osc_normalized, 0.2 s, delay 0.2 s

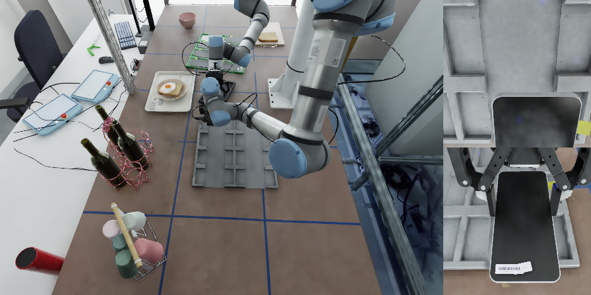R 442 159 87, 0 46 -89, 100 -1 -1, 88. L 443 279 86, -1 -35 -94, 100 -1 0, 76. Camera 369 1127 995, 3 -58 -82, -100 -4 -1

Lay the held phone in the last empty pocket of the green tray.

[0.005, 0.204, 0.003, -0.010, 0.014, -0.001, -1.00, 0.000, 0.000, 0.000, 0.000, 0.000, 0.000, 0.18]
